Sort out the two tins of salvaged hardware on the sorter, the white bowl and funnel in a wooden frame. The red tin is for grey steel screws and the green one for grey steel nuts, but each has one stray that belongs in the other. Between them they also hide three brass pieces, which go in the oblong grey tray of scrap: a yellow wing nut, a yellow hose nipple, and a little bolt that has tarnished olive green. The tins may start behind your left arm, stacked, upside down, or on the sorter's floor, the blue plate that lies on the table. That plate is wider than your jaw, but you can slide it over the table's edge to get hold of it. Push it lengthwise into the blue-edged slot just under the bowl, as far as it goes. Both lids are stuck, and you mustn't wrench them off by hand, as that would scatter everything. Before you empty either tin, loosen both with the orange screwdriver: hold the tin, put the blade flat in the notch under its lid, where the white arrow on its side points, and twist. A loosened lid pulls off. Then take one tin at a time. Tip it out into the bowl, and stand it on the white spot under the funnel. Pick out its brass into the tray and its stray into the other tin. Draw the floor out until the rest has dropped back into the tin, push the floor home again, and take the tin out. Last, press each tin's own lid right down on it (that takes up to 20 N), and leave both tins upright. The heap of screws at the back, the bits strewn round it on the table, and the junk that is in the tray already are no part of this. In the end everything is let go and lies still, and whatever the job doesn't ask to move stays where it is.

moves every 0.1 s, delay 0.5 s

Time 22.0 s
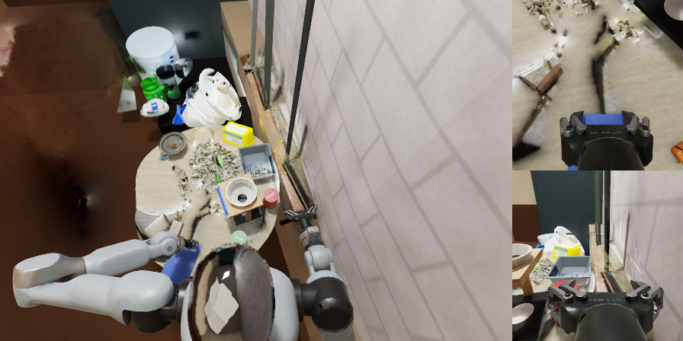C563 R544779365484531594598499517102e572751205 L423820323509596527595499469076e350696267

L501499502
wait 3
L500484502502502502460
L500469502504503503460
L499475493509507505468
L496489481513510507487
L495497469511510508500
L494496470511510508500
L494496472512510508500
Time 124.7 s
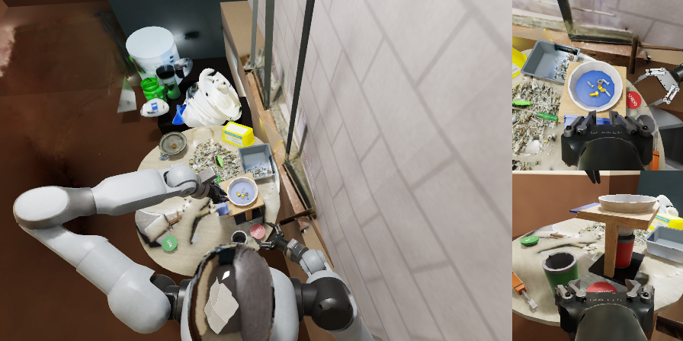C563 R503802333432547556564500577085e591745211 L472761356538592515545496411025e371654304

hold
L505502501499506503500
L511503503499513505500
L513502508500515505500
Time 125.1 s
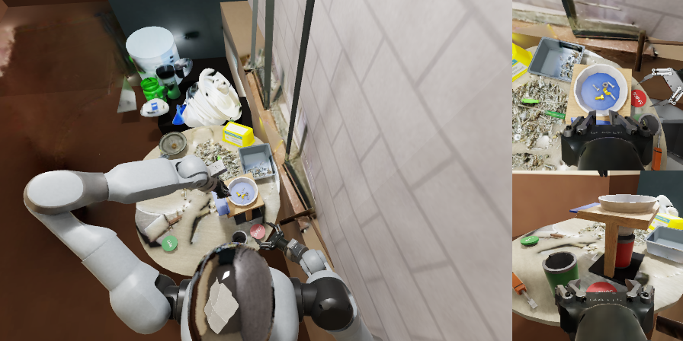C563 R503802333432547556564500577085e591745211 L473759359531594515545500411025e382641309

L512503509500514506500e544477512
L513503509500514506500e551474510
L511502511501515507500
L511502511500514506500
L514503509500515505500e543489507
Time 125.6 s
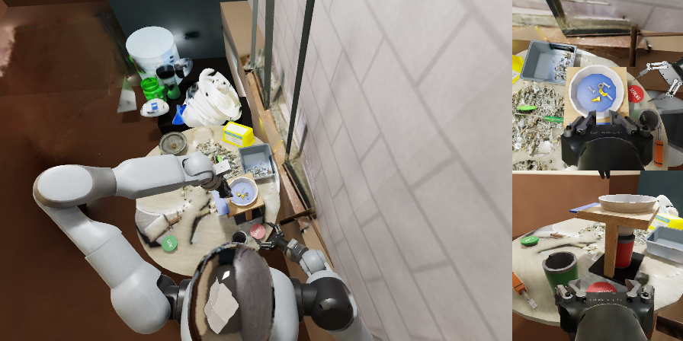C563 R503802333432547556564500577085e591745211 L475760359528595511536500407025e387640312

L509501507501508503500e533488501
L504500507501507504500
L506501507500509504500
L509501506500509503500
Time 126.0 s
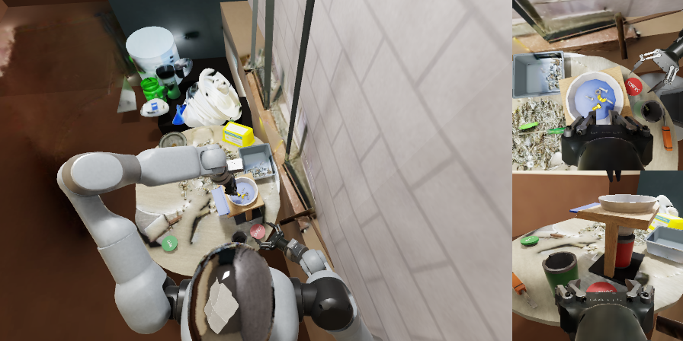C563 R503802333432547556564500577085e591745211 L481762361520598503511501401025e406632318

L506501505500505501500
L505501504500505501500
L506501503500507502500
L508501504500507503500
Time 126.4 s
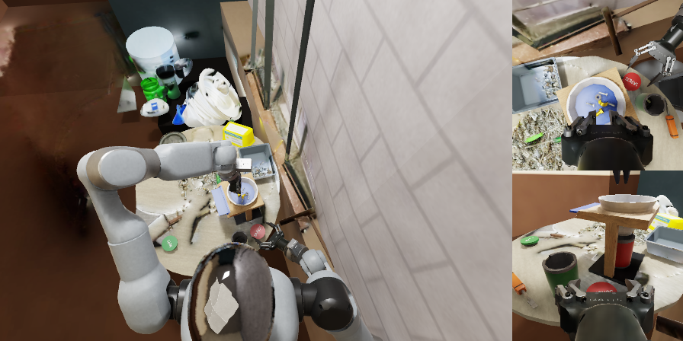C563 R503802333432547556564500577085e591745211 L484763363515599501498501400025e417629320

L508501504500507503500
L506500504500505501500e500508506
L502500503e493507505
hold
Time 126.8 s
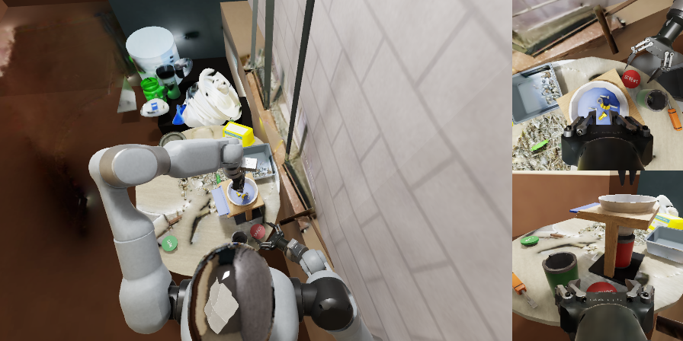C563 R503802333432547556564500577085e591745211 L486763364512599499487500401025e423630322

hold
hold
L503511500
L505522499
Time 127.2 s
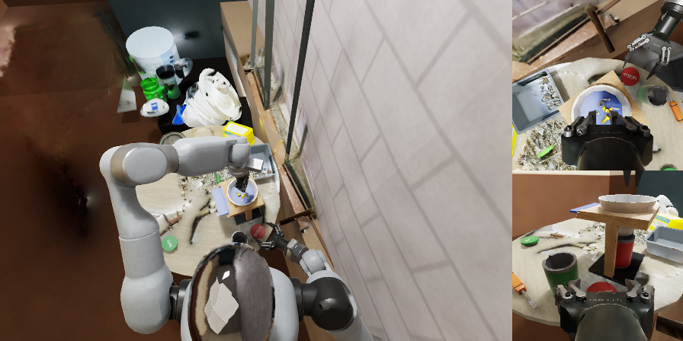C563 R503802333432547556564500577085e591745211 L489764365508600497477499403025e428632324

L505525496
L504522498e499519513
L502518500e496518511
L502515500
L501508501501499500475
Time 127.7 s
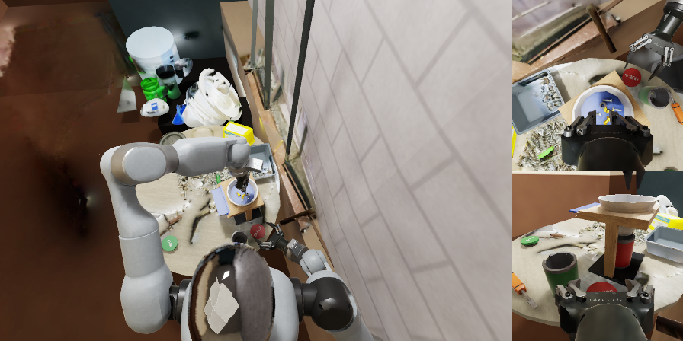C563 R503802333432547556564500577085e591745211 L489765366509600498478500403025e427633325

L500504501501500500475
L500501499500500500485
L500501498499500500485
L498481499499500500485
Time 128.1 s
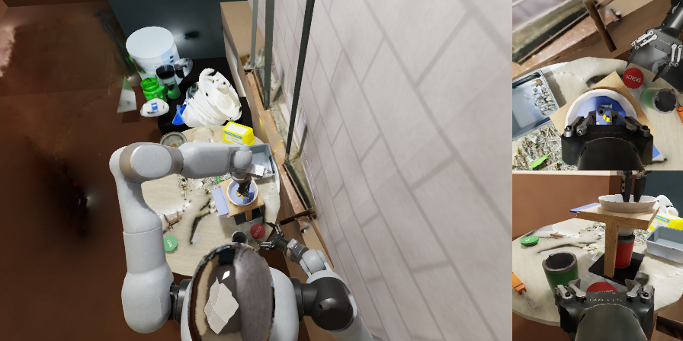C563 R503802333432547556564500577085e591745211 L491775364508600497477499403025e427640330

L495462500499500499490
L486464507500500496490e469486486
L477480507499501494490e459497490
L473490504498500493490
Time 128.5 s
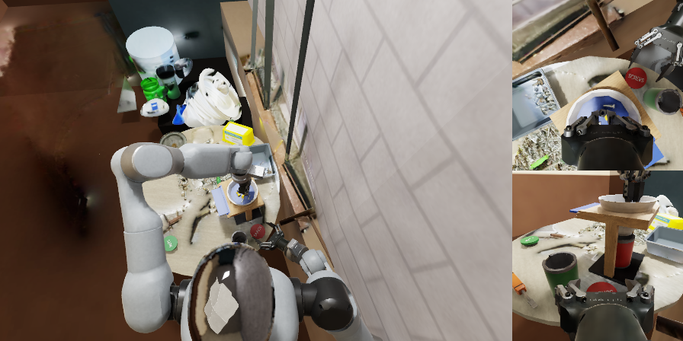C563 R503802333432547556564500577085e591745211 L491777365508600498478500402016e427641330

L478491504499500494490
L482493503499500496490
L490496500
L492496500499500498490
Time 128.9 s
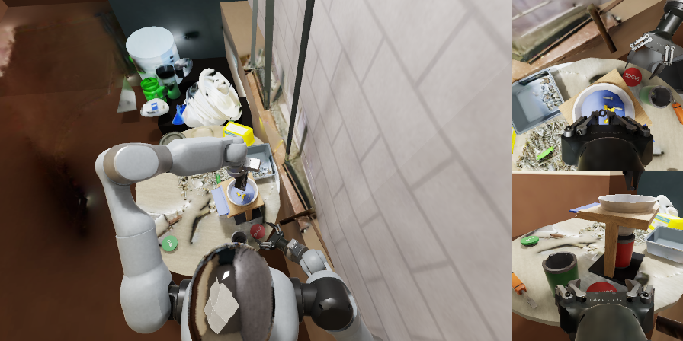C563 R503802333432547556564500577085e591745211 L488766366511599497478500402016e421636326

L491496500
L490496503499500498490
L493496502
L493497504500500498490
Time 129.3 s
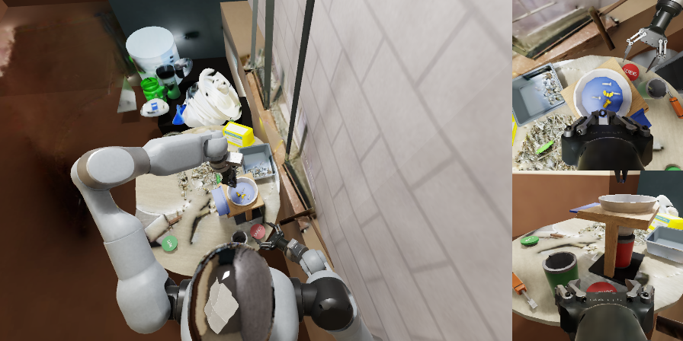C563 R503802333432547556564500577085e591745211 L478762368519598496478500402016e408637322

L494497503
L492497503500500498490
L494496502
L496498502
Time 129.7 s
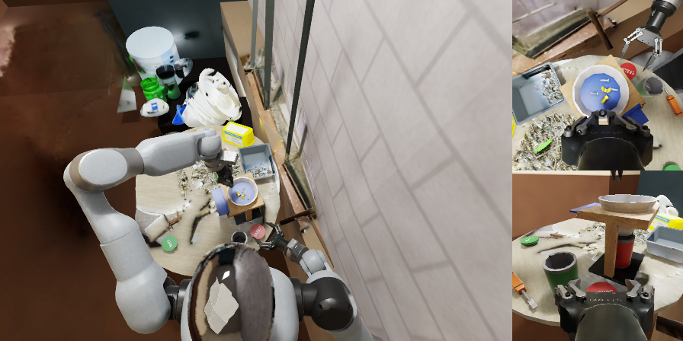C563 R503802333432547556564500577085e591745211 L475761368522597494477499403016e405637321

hold
hold
hold
L502499487
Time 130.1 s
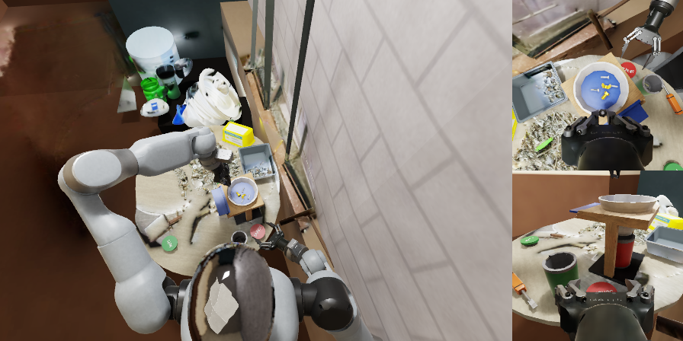C563 R503802333432547556564500577085e591745211 L472760369524597494477499403016e401637320

L503499473500500501490
L504501463
L505501463500501502490
L504503464
L504504465500501501490
L503509466500500502490
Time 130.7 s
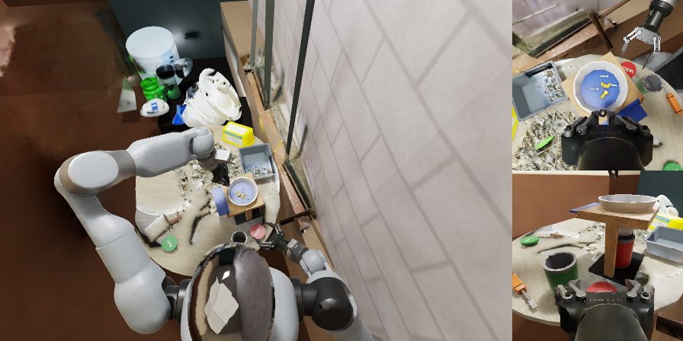C563 R503802333432547556564500577085e591745211 L472759368525597494478500402016e400637319

L504511468
L503515469
L502518470499501502490e514494502
L502522471e520493505
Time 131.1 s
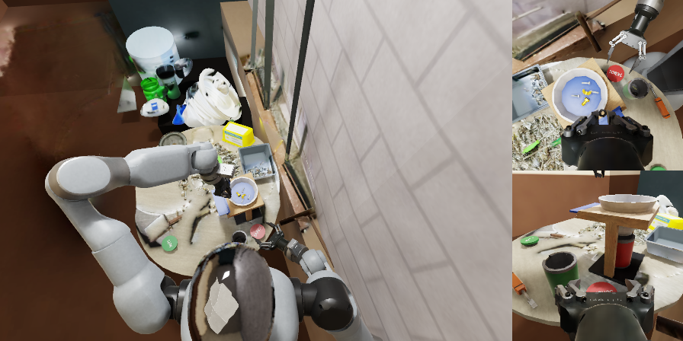C563 R503802333432547556564500577085e591745211 L474760354522597495478500402016e398633315

L501524474
L500526474500500502490
L501527472e519503512
L501515481e520496505
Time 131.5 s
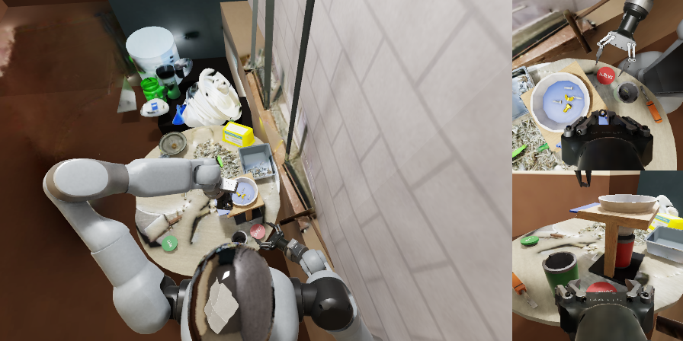C563 R503802333432547556564500577085e591745211 L476765342521598496479500402016e398633314

L499513485
L500515487
L500517481
L499510488e513500505
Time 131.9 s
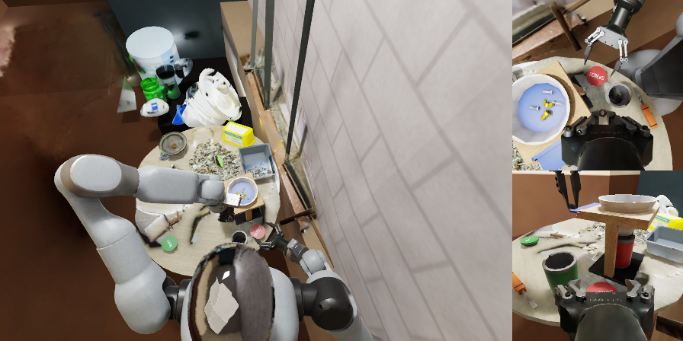C563 R503802333432547556564500577085e591745211 L477774333519598496479501402016e404633318

L499508490500501502490e514498503
L499507492
L500508489
L500507491
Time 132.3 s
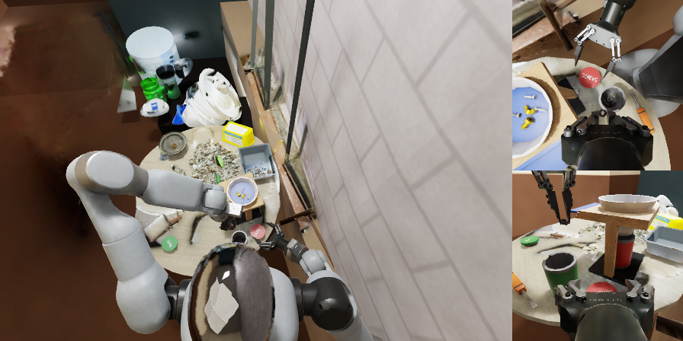C563 R503802333432547556564500577085e591745211 L478780328519598496479500402016e409634321

L500506492
L500506493
L500506492
L499505493
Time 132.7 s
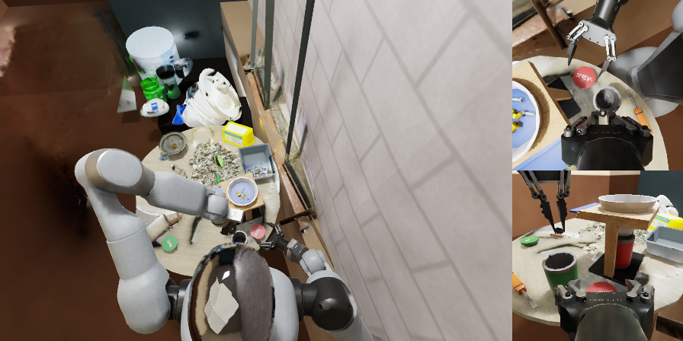C563 R503802333432547556564500577085e591745211 L478783325518598496478500402016e412635323

L499503495
L499502497
L499501497
L499501497
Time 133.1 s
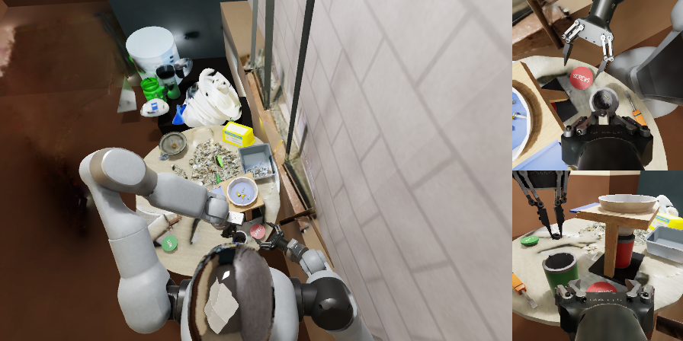C563 R503802333432547556564500577085e591745211 L479786323517598496478500402016e413637325

L499501497
L499501498
L499500498
L499500498
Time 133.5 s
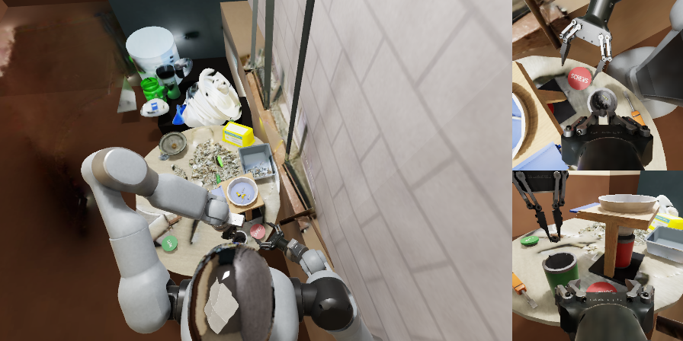C563 R503802333432547556564500577085e591745211 L479787322517598496478500402016e414638325

L499501498
L499501498
L499500498
L499500498
L499501498
L506513497
L513526496
L512532497
L508534499
L506532499e506536518
L505530499e502536515
L504519500
L502510501
L500504501500500501514
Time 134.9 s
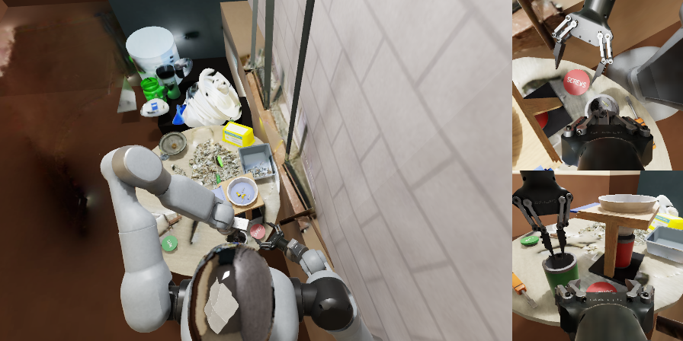C563 R503802333432547556564500577085e591745211 L483796320517598496478500403016e419645332

L500501499500500501506
hold
hold
hold
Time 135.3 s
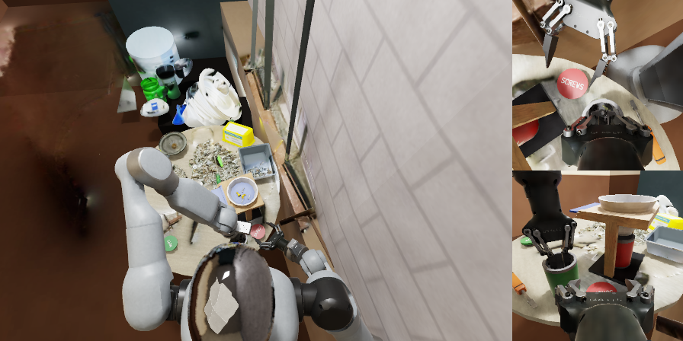C563 R503802333432547556564500577085e591745211 L485807320517598496478499402016e421658337

hold
hold
L497482500
L493463501
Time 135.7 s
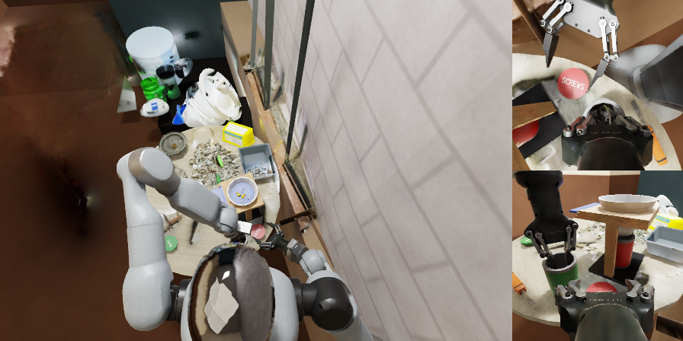C563 R503802333432547556564500577085e591745211 L485808320517599496478499402022e422658338

L493454503e476461478
L492454501e478461475
L496473500
L499492500
L499500498
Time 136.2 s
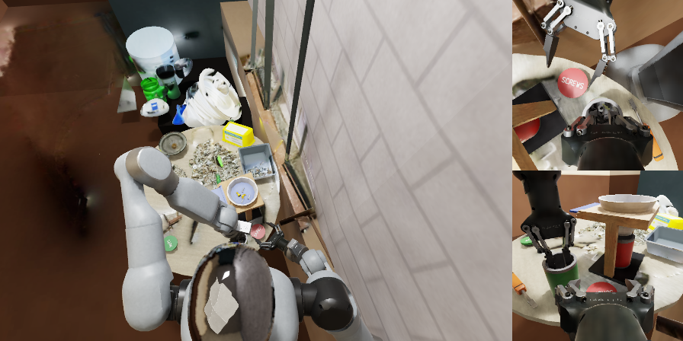C563 R503802333432547556564500577085e591745211 L484803320516599496478499402022e421654336

hold
hold
hold
L500482516500507500500
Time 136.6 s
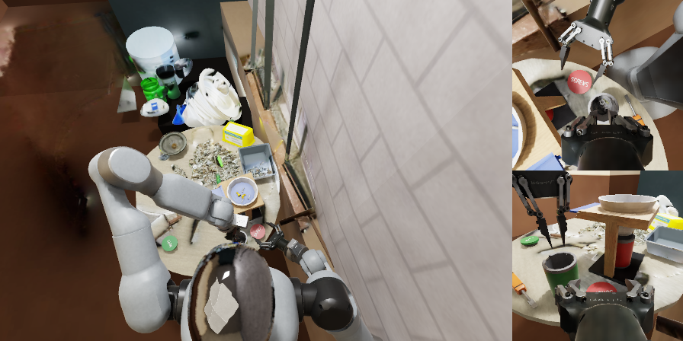C563 R503802333432547556564500577085e591745211 L482789321517599496478500403022e414642328

L500464531501514501500
L503456548504514501500
L504457545503515501500
L504463544503515501500
L504469544503514501500e494498496
L503479542502514501500e493508505
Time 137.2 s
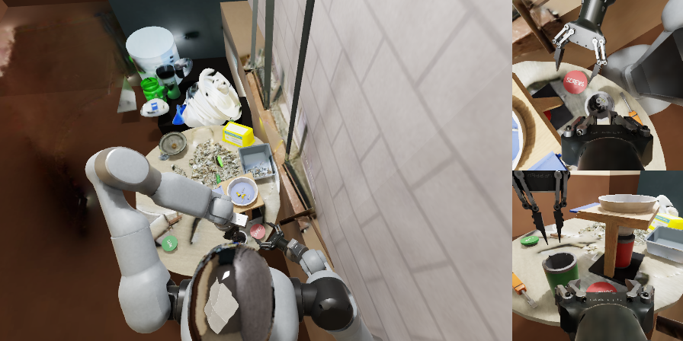C563 R503802333432547556564500577085e591745211 L481784323515599493470497405022e414638326

L505485540502514499500
L503492526502508500500
L503497523501507500500
L502500523501510501500e498516512
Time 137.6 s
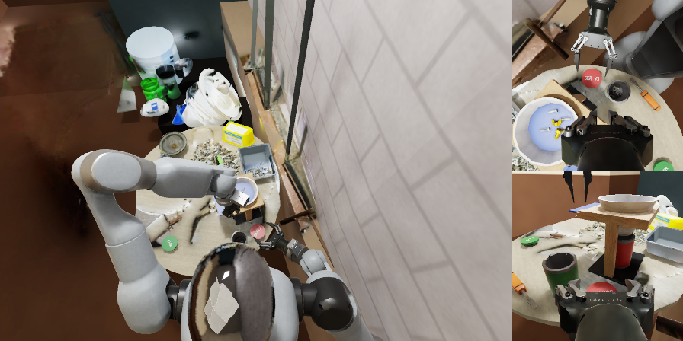C563 R503802333432547556564500577085e591745211 L480769339510599492449499414022e415628318

L501500526502508501500e495518513
L504499515500504499500
L503499513500504499500
L502499513501505500500
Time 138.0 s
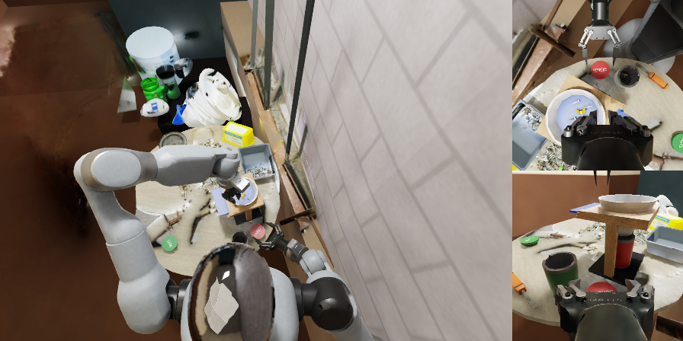C563 R503802333432547556564500577085e591745211 L481763351508599492435500424022e415631320

L501500513501504500500e497511507
L501500511501504500500e494512507
L502500509
L503499509500503500500
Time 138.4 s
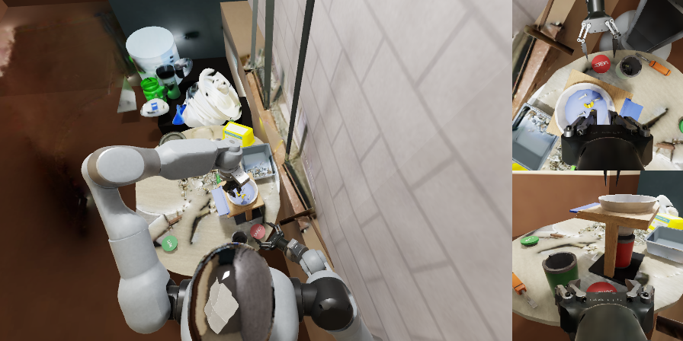C563 R503802333432547556564500577085e591745211 L481764358506599492427499432022e414636324

L501500509500504500500
L502500510501503500500e497510505
L501499506e496509504
L502499503
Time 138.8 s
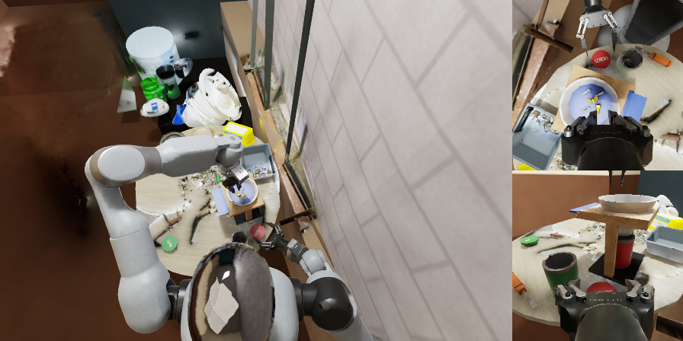C563 R503802333432547556564500577085e591745211 L480764362505600493423499436022e413639326

L501499502
L501499502
L501499502
L501499502
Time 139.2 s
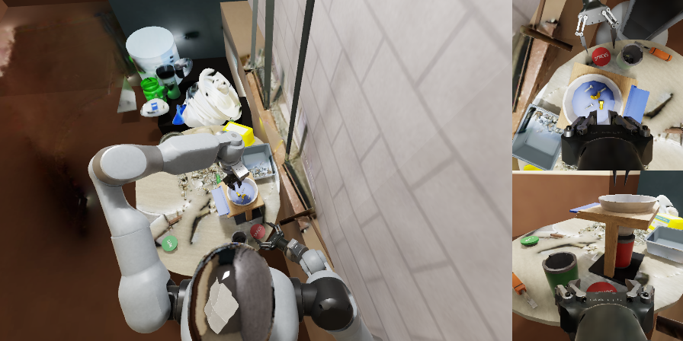C563 R503802333432547556564500577085e591745211 L480764365504600493420499440022e414641327

L501500502
hold
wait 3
L501511498
L502521495
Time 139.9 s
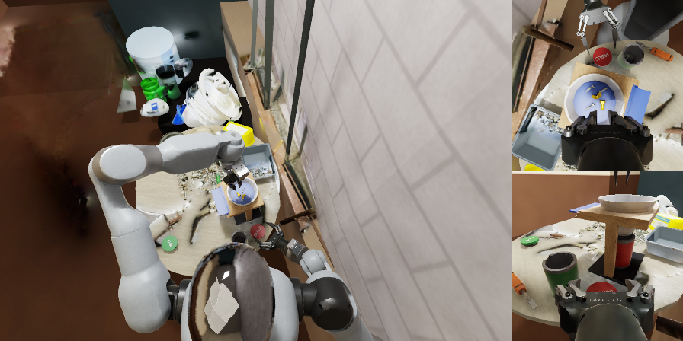C563 R503802333432547556564500577085e591745211 L481764366505600493420499439022e413642328

L502525492
L502524493e498520510
L500520495e495521509
L501516495
L501508498499500500478
L500504499500500500478
L500501500500500500487
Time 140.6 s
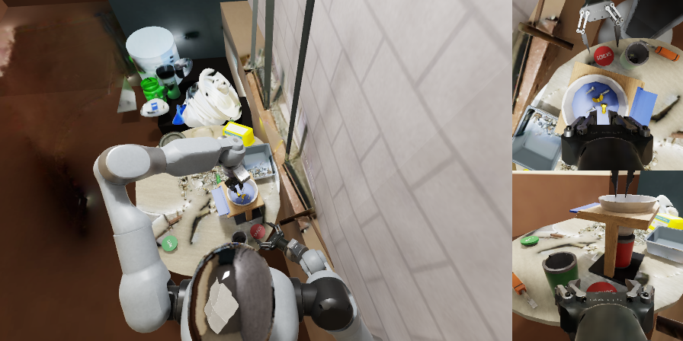C563 R503802333432547556564500577085e591745211 L482771365505600494421500439022e414645330

L500501499500501500487e496505501
L500483500499501500487e491499497
L499466501
L500466512498500497490
